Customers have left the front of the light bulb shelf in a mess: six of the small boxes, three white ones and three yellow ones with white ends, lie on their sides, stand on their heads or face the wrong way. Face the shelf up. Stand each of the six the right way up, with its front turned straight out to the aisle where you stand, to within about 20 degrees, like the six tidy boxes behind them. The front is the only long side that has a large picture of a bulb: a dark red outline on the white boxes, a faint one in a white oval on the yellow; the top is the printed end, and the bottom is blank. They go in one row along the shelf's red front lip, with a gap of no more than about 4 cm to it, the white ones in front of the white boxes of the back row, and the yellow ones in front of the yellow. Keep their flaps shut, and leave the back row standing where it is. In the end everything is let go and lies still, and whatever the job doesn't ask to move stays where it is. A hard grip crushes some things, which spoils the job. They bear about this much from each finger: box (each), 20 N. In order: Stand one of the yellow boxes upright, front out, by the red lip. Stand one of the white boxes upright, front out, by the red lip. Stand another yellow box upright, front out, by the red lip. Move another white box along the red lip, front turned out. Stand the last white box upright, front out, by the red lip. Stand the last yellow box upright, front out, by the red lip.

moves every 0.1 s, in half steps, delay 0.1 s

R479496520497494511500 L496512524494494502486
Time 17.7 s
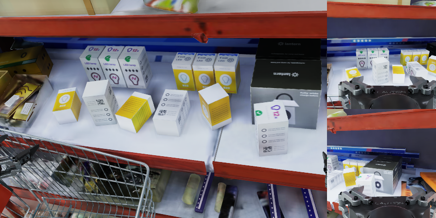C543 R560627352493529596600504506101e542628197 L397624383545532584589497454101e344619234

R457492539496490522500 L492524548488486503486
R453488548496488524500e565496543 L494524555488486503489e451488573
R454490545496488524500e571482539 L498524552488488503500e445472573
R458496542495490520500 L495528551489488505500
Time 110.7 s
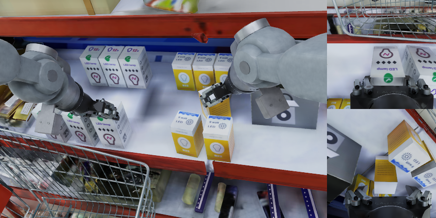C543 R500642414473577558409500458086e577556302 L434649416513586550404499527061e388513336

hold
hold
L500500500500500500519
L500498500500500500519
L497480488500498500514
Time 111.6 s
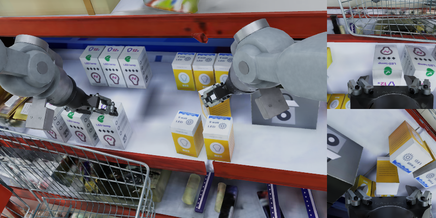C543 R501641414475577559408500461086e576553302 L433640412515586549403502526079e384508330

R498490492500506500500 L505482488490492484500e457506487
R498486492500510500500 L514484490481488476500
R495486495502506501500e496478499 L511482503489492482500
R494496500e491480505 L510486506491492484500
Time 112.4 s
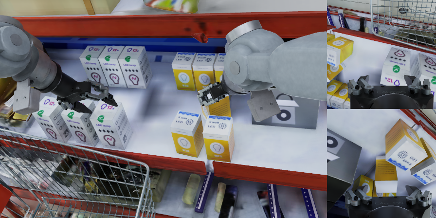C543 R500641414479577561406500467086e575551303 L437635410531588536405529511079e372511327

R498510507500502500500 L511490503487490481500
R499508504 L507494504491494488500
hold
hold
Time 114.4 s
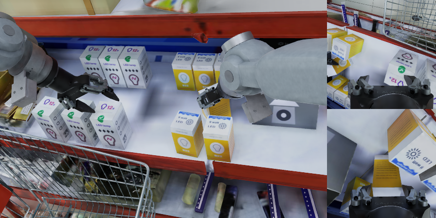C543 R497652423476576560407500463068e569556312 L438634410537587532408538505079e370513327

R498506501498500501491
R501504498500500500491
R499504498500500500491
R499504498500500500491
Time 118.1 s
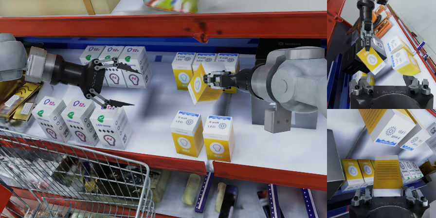C543 R499626420449542575416458466054e584564291 L461625412583554512469565430074e356540337

R493474488508502529500 L528484505479486475500
R493474488510504528500 L526490503479486475500
R488474485510504528500 L526494503479486477500e478556502
R483476482507502527500 L530492504479484475500e475564500
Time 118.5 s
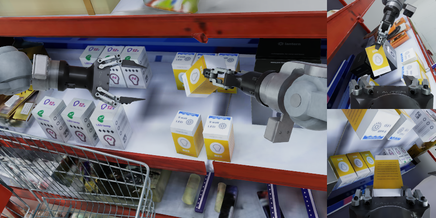C543 R499620418444527578424445465054e587569287 L466622413590542514485558420074e354547338

R474476482506502523500 L542494503481488476500
R471476485505502519500 L546498502487492483500
R474484486504500514500 L534500503494496491500
R477490492502500506500e499516498 L526504503e500530506
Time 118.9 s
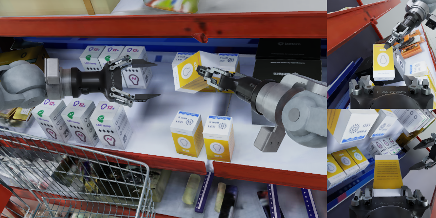C543 R495615415442514581433436463054e587572285 L474622414594530517500549413074e353557340

R478494494e499514502 L524506504e500534506
R476494494 L519502503
R478498496 L516502506
R480496495 L516504504
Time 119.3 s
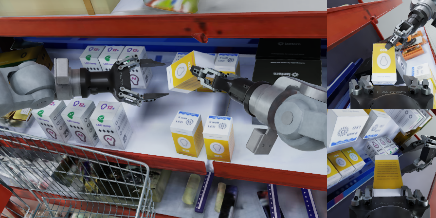C543 R492614414443514581433435464054e587574285 L479623415594529517501549413074e354561342

R482496494 L513506503e501518504
R482496496 L513504503e501522502
R482494496 L511502503
R487494497 L507500502
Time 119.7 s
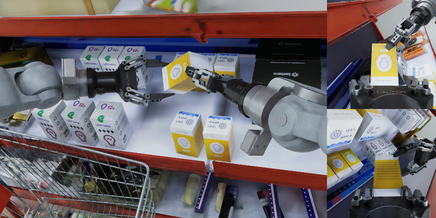C543 R490614414443514581433435464054e587574286 L481624416594530517501549413074e355563343

R491496498 L504502501
R494496500
R496496499
R496496499
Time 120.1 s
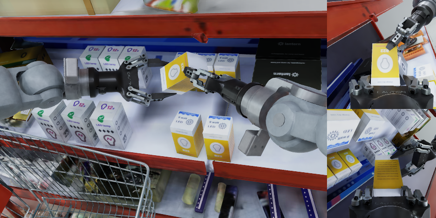C543 R489613413443514581433435464054e587574286 L482624416594530517501549413074e355563343

R496496499
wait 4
L501498502500500500495
L502496506500500500495
L501496504500500500494
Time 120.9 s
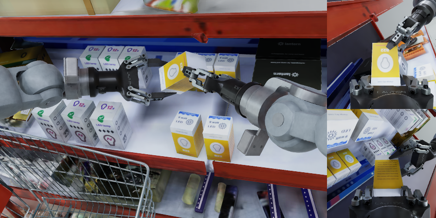C543 R488613413442514581433435463054e587574286 L482624416594530517501549413071e355563343

L501498502500500500494
L500500500499500498494
L500498500499500498494
L500500500498500501494
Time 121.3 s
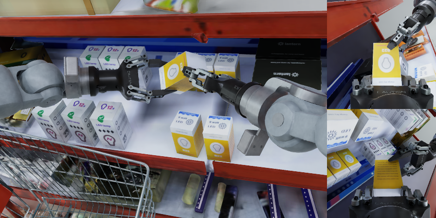C543 R488613413442514581433435463054e587574286 L482624416594529517501549413065e356563343

L501498502500500500494
L500498500500500500494
L500500500500500500494
L500500500500500500494
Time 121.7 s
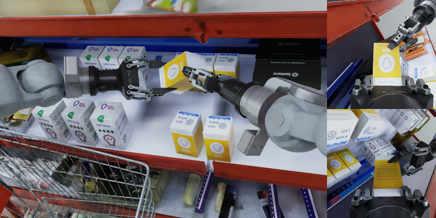C543 R488613413442514581433435463054e587574286 L482624417594529518501549413057e356563343

L500500500500500500494
L500500500500500500494
L500500500500500500495
R500502500500500500517 L500500500500500500495
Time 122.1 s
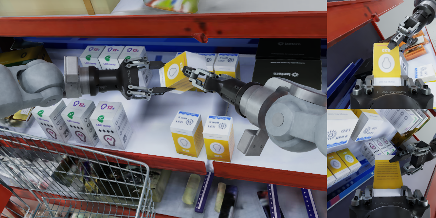C543 R488613413442514581433435463054e587574286 L482623417594529518501549413054e356563343

R500502500500500500517 L500500500500500500506
R500502500500500500514
hold
hold
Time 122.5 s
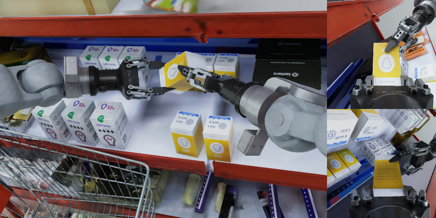C543 R488613413442514581433435463071e587574286 L482623417594529518501549413054e356563343

hold
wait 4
R502500499 L493498496511502511500
L486498493525502522500
R515496479 L483490492529502523500
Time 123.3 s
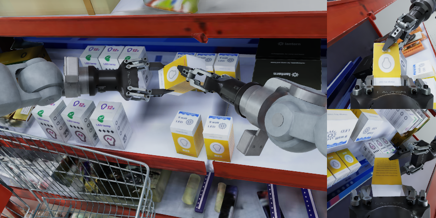C543 R488613413442514581433435463071e587574285 L481624416592534519497554416054e355561343

R531494461 L484498486527504524500
R537492446 L484498488527506524500e480484480
R536490443 L485496490527506524500e481488482
R537492445 L485494490529506521500
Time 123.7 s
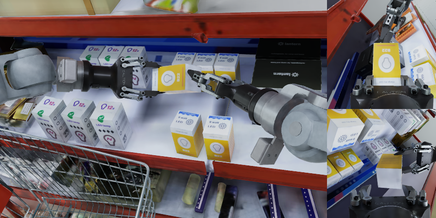C543 R495612406443514581433435464071e590573277 L477624415585546525483568429054e352556339

R537494446498502499500 L487492489529508521500
R538498450497504497500 L485500490527508524500
R537498453497504497500 L485498492529508523500
R538502457495504497500 L485500490529510521500
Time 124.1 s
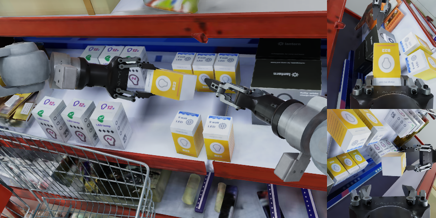C543 R504611395445516582431436466071e593571261 L473623414577555532465578449054e349551336

R539500461495504497500 L485500490527510522500
R536502463495506495500 L485500492529510523500
R534502466495506495500 L487498489529510523500e488494487
R530500465497504497500 L485500490527510522500e488498487
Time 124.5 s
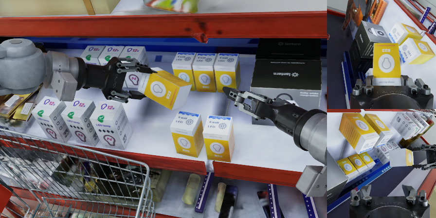C543 R512612388449521583428437471071e594570249 L470623412569561539448579468054e348547333

R535502468497504497500 L487498491529510521500
R532504466495504497500 L485500492529510521500
R533502468495504497500 L485504490527512522500
R533500468497506495500 L483506492527512524500
